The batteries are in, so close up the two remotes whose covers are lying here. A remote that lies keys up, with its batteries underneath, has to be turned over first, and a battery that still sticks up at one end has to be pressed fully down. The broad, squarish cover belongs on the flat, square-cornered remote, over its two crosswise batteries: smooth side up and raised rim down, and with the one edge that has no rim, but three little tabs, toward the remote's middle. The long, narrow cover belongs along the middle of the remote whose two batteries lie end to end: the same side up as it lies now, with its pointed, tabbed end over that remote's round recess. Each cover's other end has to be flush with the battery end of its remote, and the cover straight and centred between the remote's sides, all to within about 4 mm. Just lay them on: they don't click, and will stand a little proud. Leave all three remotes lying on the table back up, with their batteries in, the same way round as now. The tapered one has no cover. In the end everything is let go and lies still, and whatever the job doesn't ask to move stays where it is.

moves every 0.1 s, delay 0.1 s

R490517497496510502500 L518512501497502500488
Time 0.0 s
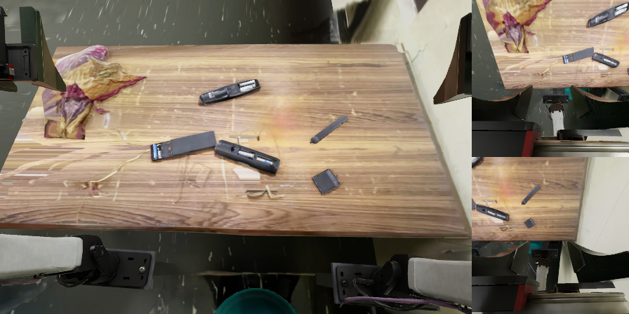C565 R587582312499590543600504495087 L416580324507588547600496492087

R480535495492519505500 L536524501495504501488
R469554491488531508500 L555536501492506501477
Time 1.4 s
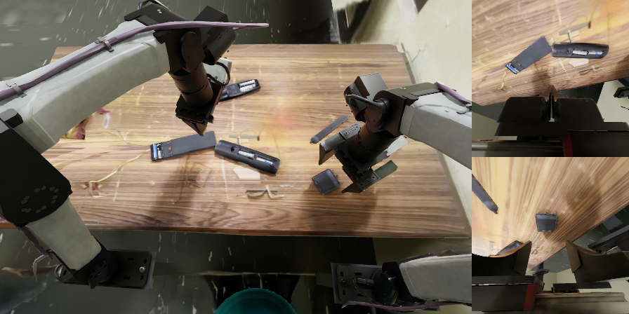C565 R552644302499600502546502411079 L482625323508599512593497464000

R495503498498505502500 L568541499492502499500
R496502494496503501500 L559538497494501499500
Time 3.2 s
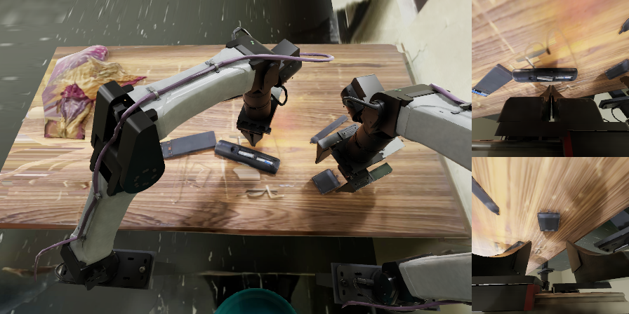C565 R550645302497600501541502409079 L509642324510599506592493462000

L499501499
hold
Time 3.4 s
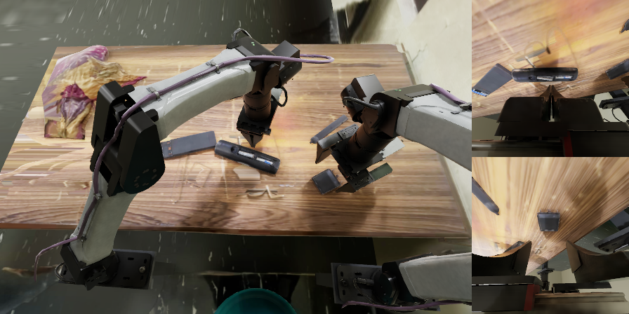C565 R550645302497600501541502409079 L509643324509599505592494462000

hold
hold
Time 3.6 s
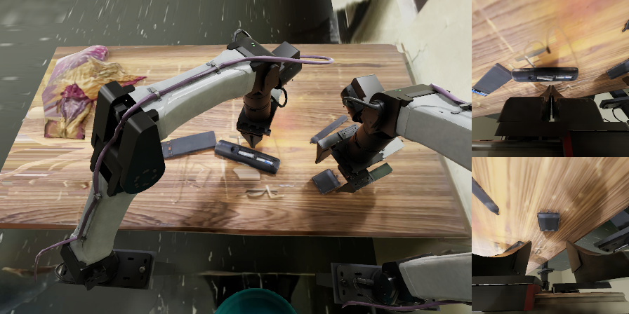C565 R550645302497600501541502409079 L509643323509599505592494461000

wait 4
R501513500 L498510498498500503500
R501527499 L495520495495500505500
R500534500 L494523495495500506500
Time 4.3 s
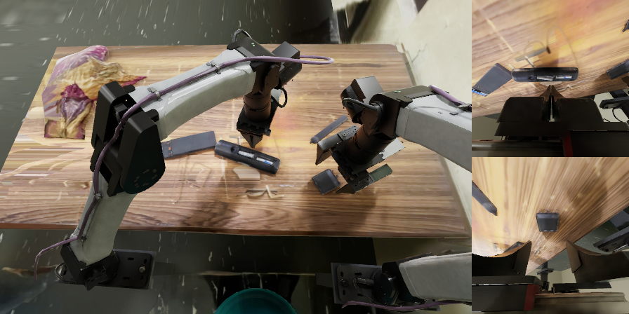C565 R551647300497600499541500409079 L509643323508600505592494462000

R499533507503499500500 L494522495495500506500
R497522514506499501500 L495515496497500504500
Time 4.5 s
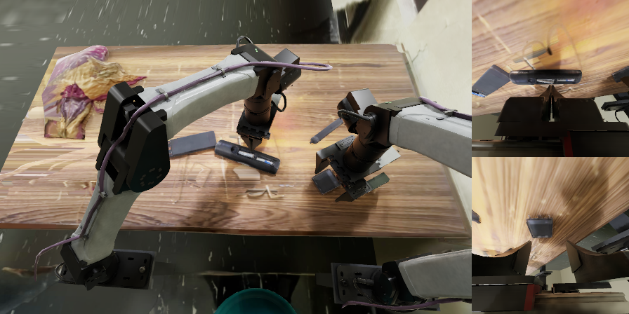C565 R551653297498600495541496409079 L508648323505600502592496462000

R497514516507499501500 L496511497497500503500
R497507515507499501500 L496511497498500503500
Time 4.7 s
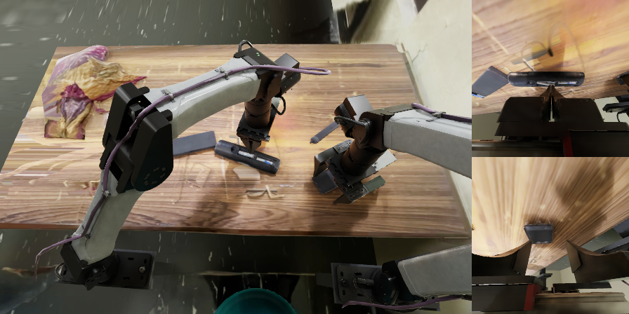C565 R551656298498600496541497409079 L507649322504600501592497462000

R498505512505499501500 L496514496497500504500
R499503510504499501500 L496512497497500504500
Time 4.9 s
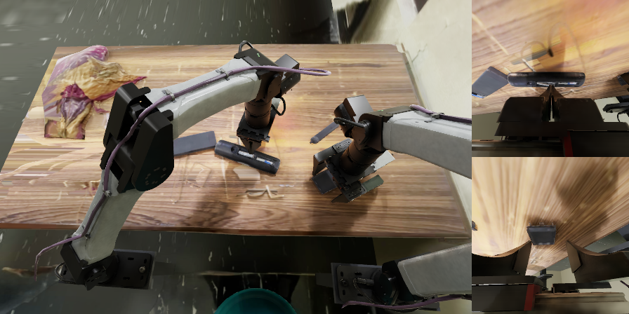C565 R551657299497600498542499409079 L507650322503600500592497462000

R499502509504499500500 L497509497498500503500
R499502508503499500500 L497506498
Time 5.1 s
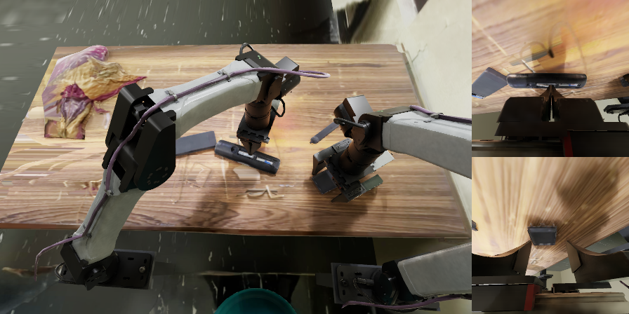C565 R551657299497600498542500409079 L507651322502600500592498462000

R499502507503500500500 L497506498
R499502506 L497506498
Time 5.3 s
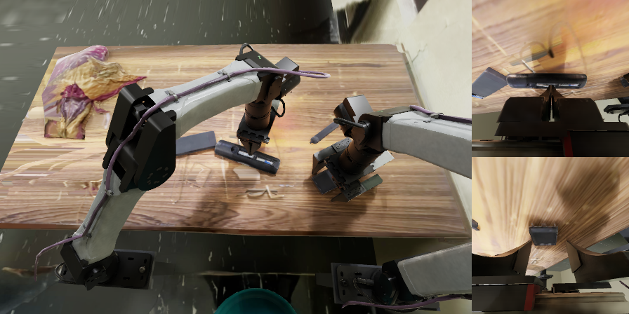C565 R551657300497600499542500409079 L507651322502600500592498462000

R499501505 L497506498
R500501503 L498505498
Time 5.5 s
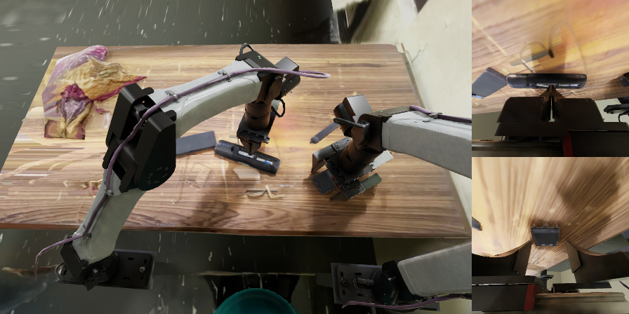C565 R551657301497600500542502409079 L507651322502600500592498462000

L498505498
L498505498
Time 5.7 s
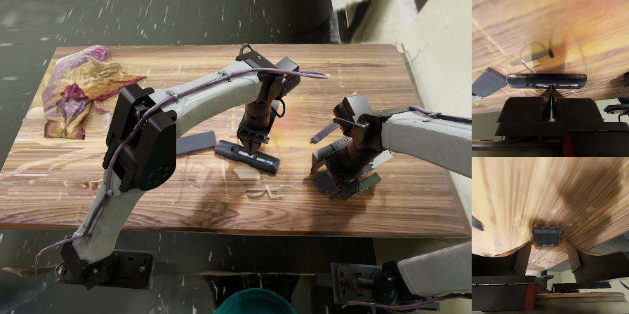C565 R551658301497600501542502409079 L507652322502600499592498462000

L498503498
hold
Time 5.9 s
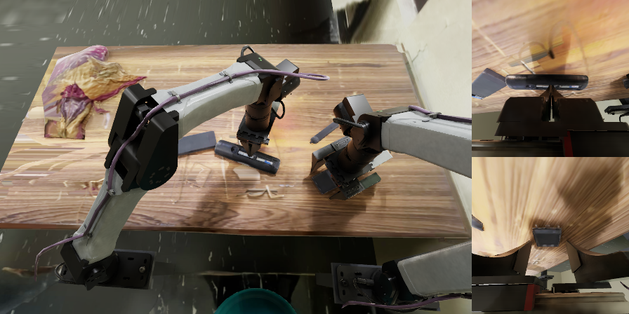C565 R550658301497600501542502409079 L507653322501600499592498462000

hold
R500500499500500500460
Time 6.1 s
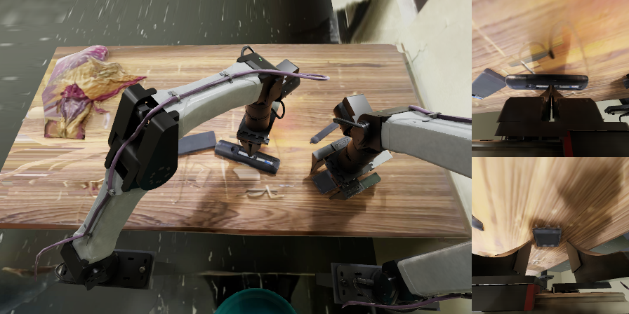C565 R550658301497600501542502409079 L507653322501600499592498462000

R500500499500500500460
R500500499500500500469
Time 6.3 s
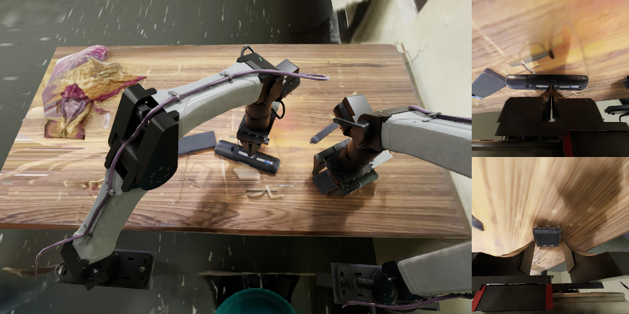C565 R550658301497600501542502409057 L507653322501600499592498462000

R500499499500500500483
R500499499500500500483
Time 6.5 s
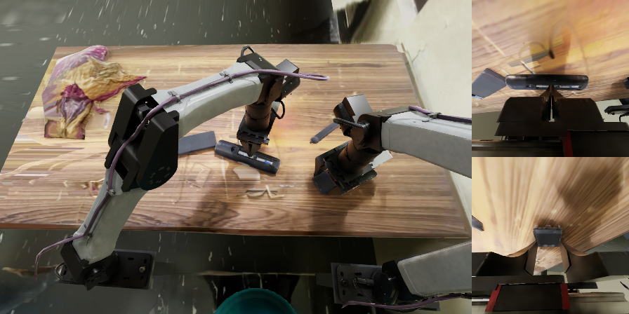C565 R550658301497600501542502409051 L507653322501600498592498462000

R500499499500500500483
R499482500501500501490 L502484502503500497514
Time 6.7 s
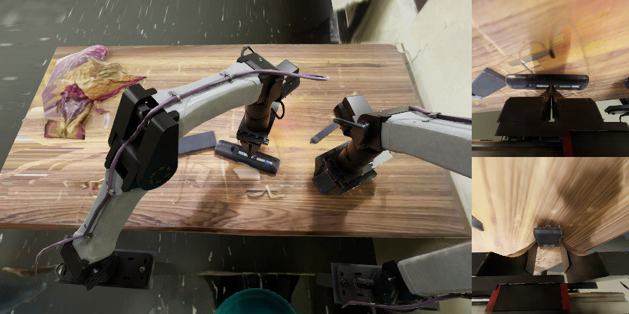C565 R550658301497600501542502409051 L506653321501600498592499462000

R498464501502499502490 L505467504506500493505
R487446510510498511490 L505452508507495482521
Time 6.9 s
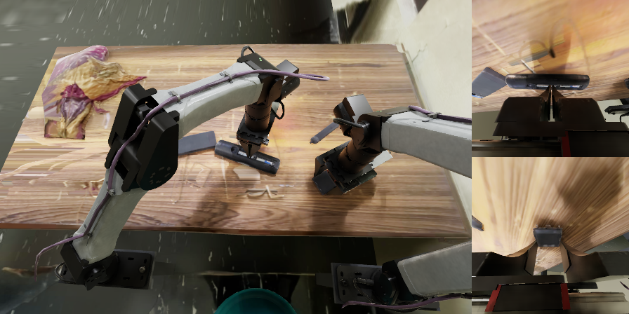C565 R551657301497600500542502409051 L506653321500600498592499462005

R475431522519497521490 L507436514509491469516
R463438528527495531490 L508433521509484457537
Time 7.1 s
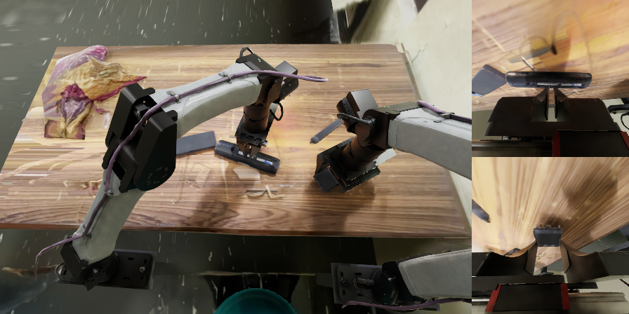C565 R549651302493600505543508410051 L505651319501600496593498463015

R458450530529494536490 L512435533510479449524
R453463534532491539490 L513447539509476446537
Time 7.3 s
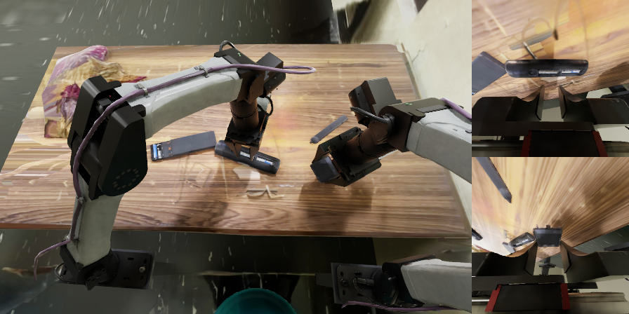C565 R544642305480596517542525412051 L503644319516599497594484470038

R449467538535489540490 L517456538507477445523
R447462545539486541490 L519455536507480443520
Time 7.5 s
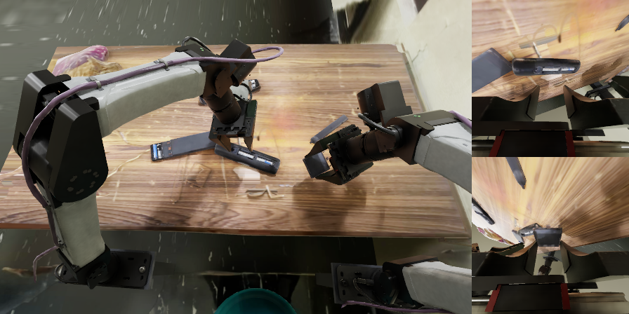C565 R539641308464589527539540417051 L500640322535594499593465485061

R446452551543483542490 L521447538509483441507
R446447554545480541490 L518436542511487438511
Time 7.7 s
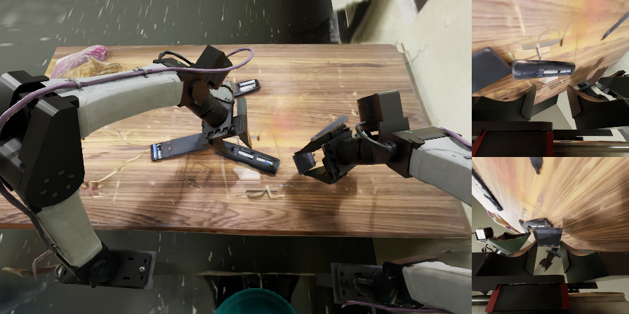C565 R532640312447577536535558426051 L498641324552585500585448500072

R447448551545477539490 L514427544513491437507
R448446545545474537490 L509422544514498436510
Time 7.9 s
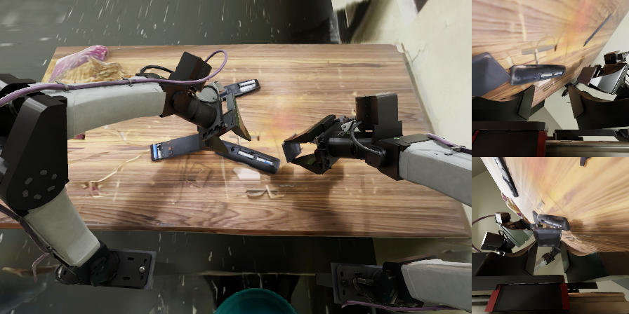C565 R524638320432560543528574439051 L498639328570571505571430511078

R448441540547471536490 L504418540516503437506
R450438535547471533490 L500421535518508441500
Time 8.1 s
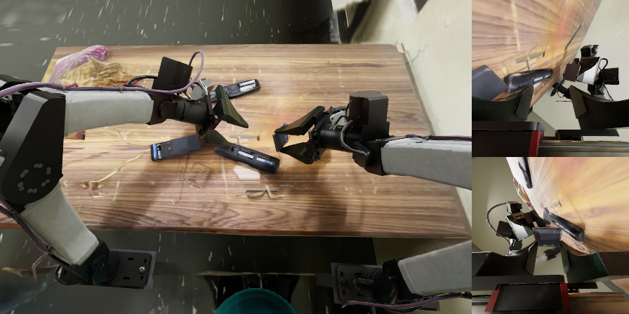C565 R518637326421543543520586453051 L497633334585551511550415516084

R453433533548471531490 L495432526517512446500
R468438520540479523490 L492445515516511458500
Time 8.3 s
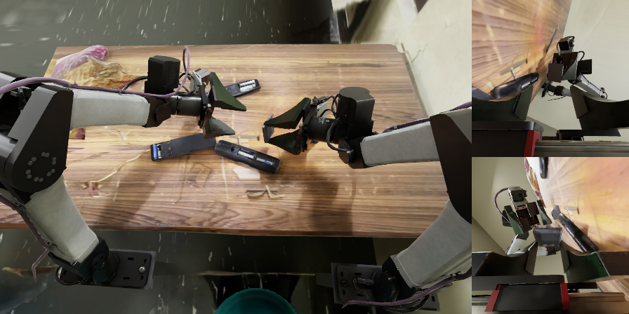C565 R510635333411524539512594468051 L498627339594531512529406515086

R482450506529486516490 L490450508516510469500
R493462496519491509490 L489454502517508477500
